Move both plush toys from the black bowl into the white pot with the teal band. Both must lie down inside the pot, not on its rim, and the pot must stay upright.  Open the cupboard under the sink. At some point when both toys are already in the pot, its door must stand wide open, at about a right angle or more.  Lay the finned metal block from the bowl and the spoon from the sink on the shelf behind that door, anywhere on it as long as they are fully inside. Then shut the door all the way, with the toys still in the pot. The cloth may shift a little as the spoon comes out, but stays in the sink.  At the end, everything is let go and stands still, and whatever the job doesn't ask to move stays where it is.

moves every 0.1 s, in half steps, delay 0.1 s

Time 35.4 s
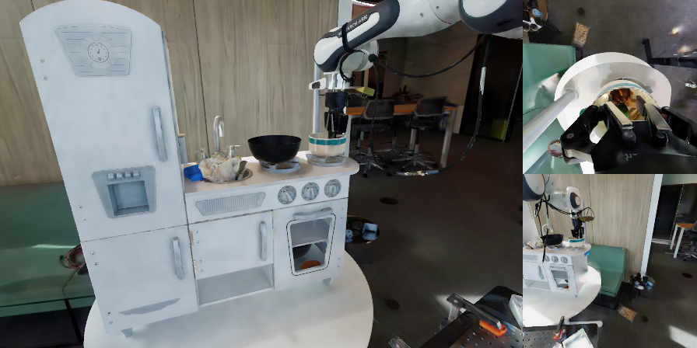C519 R561552478501600500514500401050e601474365

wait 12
R499474504
R499448504
R499410489500504502494
R498382468498508501494
R495402437499514504500
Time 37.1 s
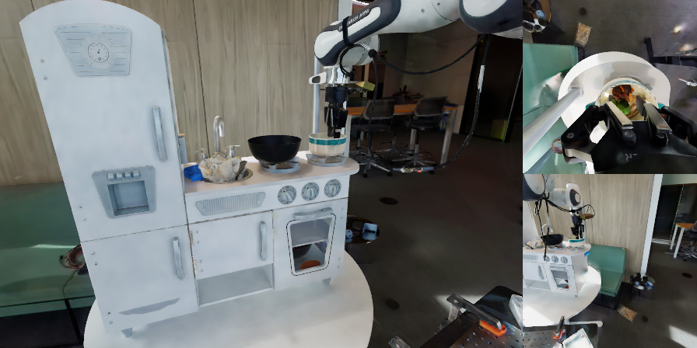C519 R560543479499600502512502401044e601472363

R496432410501520504500
R493468389500524506500
R498494401500520502500
R499506397501520502500
R500510395503524505500
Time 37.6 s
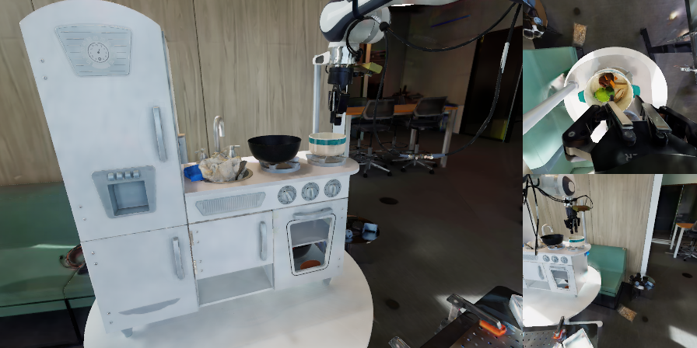C519 R558534467495600503500503400044e603465352

R498510384504526507500
R502506402505520505500
R501504397507520504500
R500504393507524506500
R496506384507526506500
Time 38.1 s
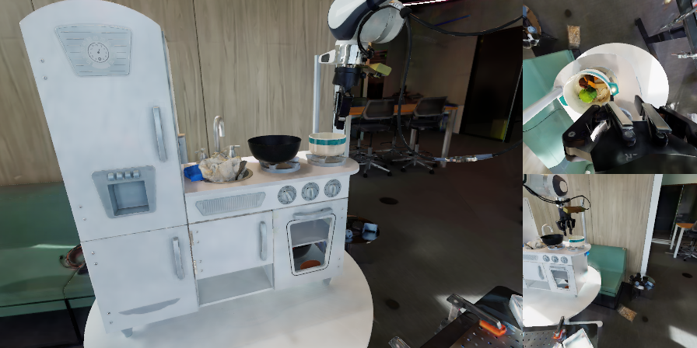C519 R557534453491599507485505401044e607459337

R500506403507520504500
R496508400507522504500
R493512397509524506500
R489516390508528508500
R494514410507520506500
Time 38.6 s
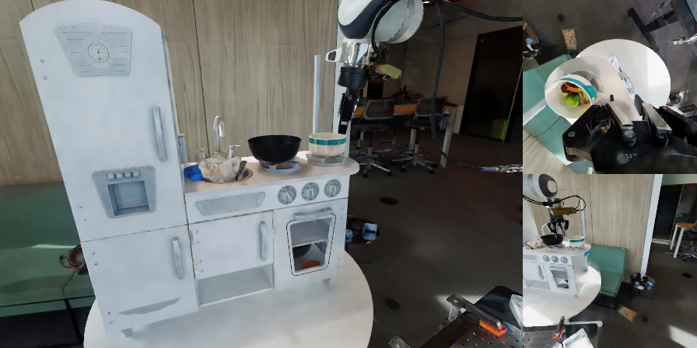C519 R554536438487599511469507405044e610456321

R487522412509524506500
R478530414509528506500
R472536415508530508500
R460548420508530508500
R456554429510532509500
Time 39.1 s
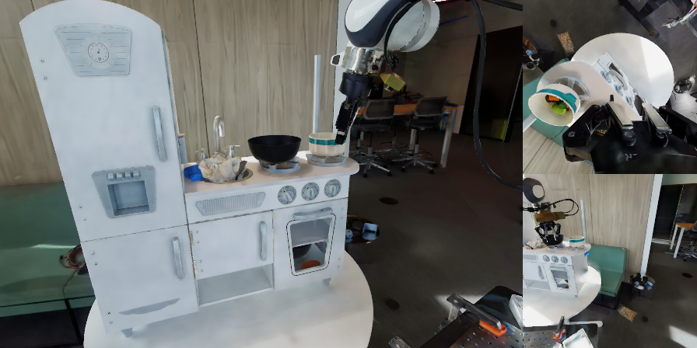C519 R549541425484597517452508412044e612456309

R452558436511532507500
R449564448509532506500
R446568460509530506500
R444570467508530508500
R458554477507520506500
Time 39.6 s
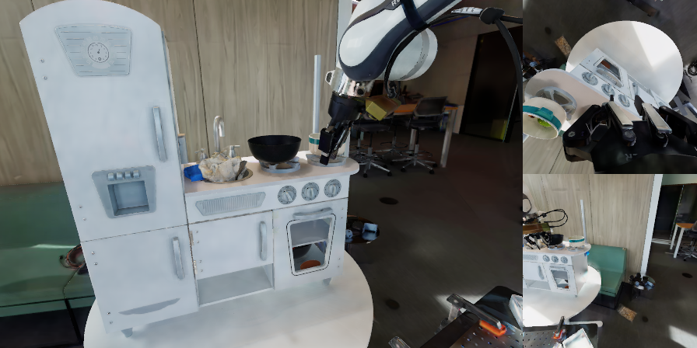C519 R538552417482595526434508425044e610457305

R457556483505520503500
R453560488505522503500
R445568490507524504500
R458558494506518501500
R454560493506518501500
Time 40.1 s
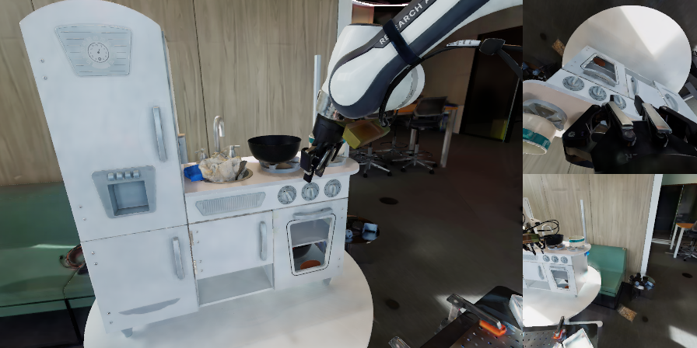C519 R528563414481593531424506436044e606457309

R452562494505520503500
R444568494507524504500
R454558493505518503500
R451560492505518503500
R446560493505520505500
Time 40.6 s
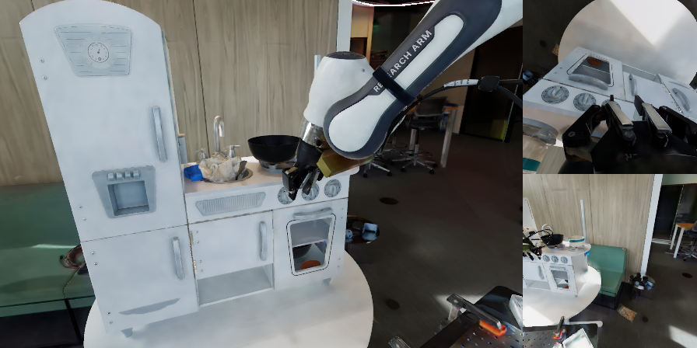C519 R519573412483591537415505448044e601457318

R440562493505520505500
R445548497502516507500
R456528503500510508500
R451532506502514509500
R441544504504518507500
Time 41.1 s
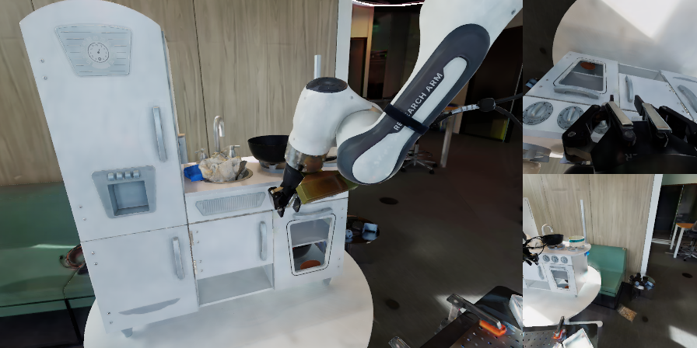C519 R512582411484590540409503458044e599459332

R432560499507522506500
R442552502503518503500
R444560517503516503500
R449566532506514501500
R456560536506512501500
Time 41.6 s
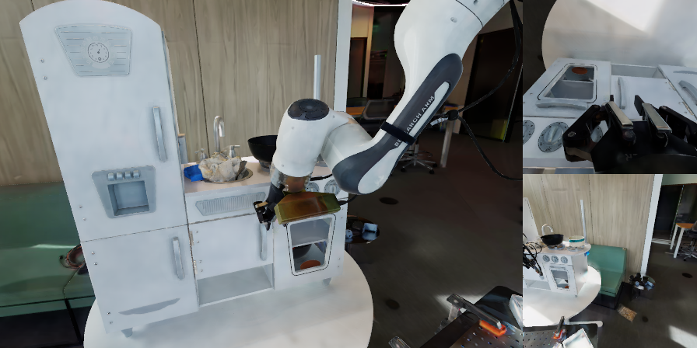C519 R504592409485589544405499469044e598465349

R463566542506508500500
R467562547504504499500
R473556551507502498500
R479542544507500498500
R480534538507500498500
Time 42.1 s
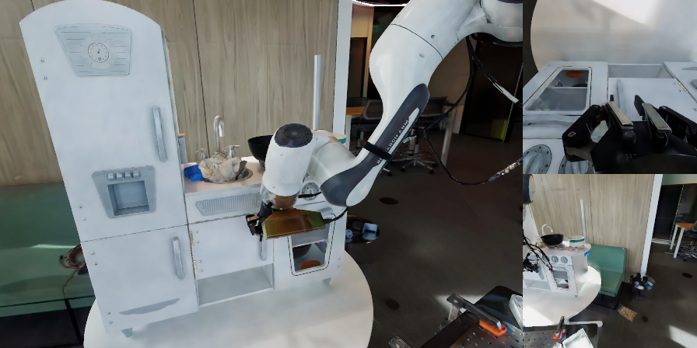C519 R499604415486589543404498473044e594473361

R483526535507498498500
R486520532509498496500
R488516530509498496500
R489514528509498496500
R489514526509498496500
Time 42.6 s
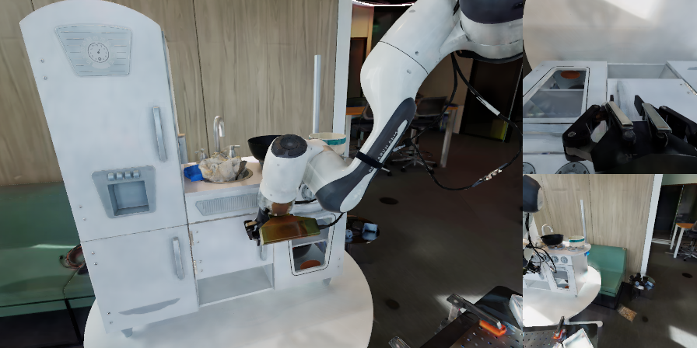C519 R498609418486589543404498473044e593478367

R489514526509498496500
R489514526507498496500
R492508523507498496500
R493504519509498496500
R494500517509498496500
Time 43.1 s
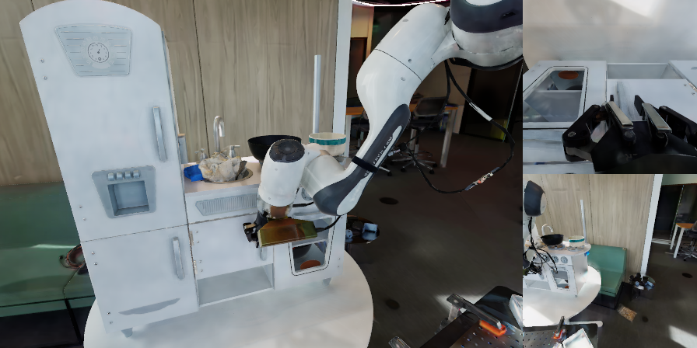C519 R497612420486589543404497473044e592480369

R496496516509498496500
R497496514509498496500
R497496514509498496500
R497496512507498496500
R496496507
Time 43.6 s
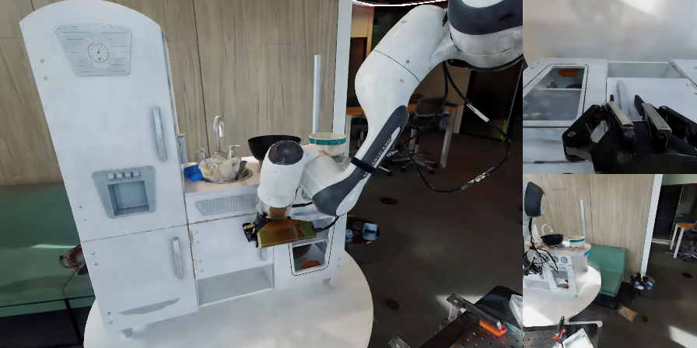C519 R497611421486588545404499472044e591480369

R499498504
hold
hold
hold
hold
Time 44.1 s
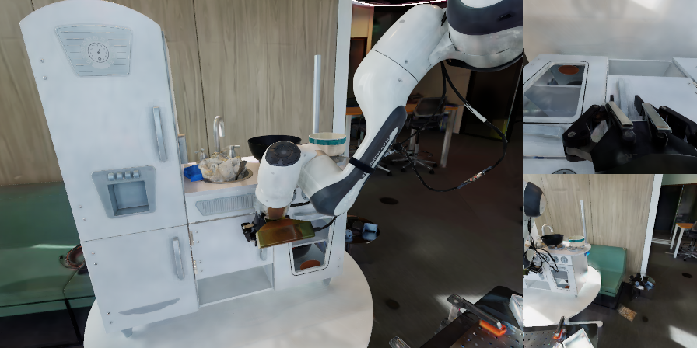C519 R497611422487588547404501472044e590480369

hold
hold
R500500498500500500460
R500500498500500500460
R500500498500500500460
R500500498500500500469
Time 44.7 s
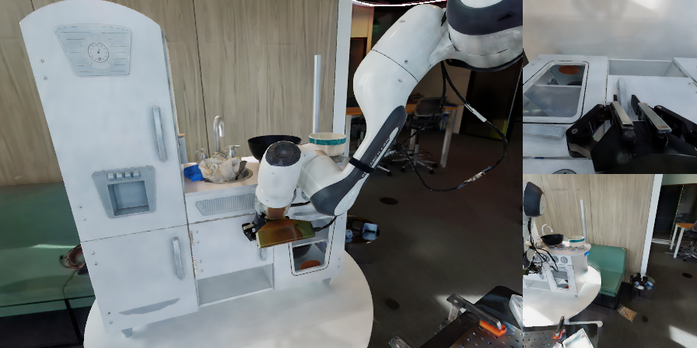C519 R497611422487588547404501472022e590480369

R500500498500500500478
R495498497500500502487
R495498497500500502487
R495498497500500502487
R495498497
R495498497
R495498497
R495498497
R499498481500508502490
R501498465500518502490
R501498438500532502490
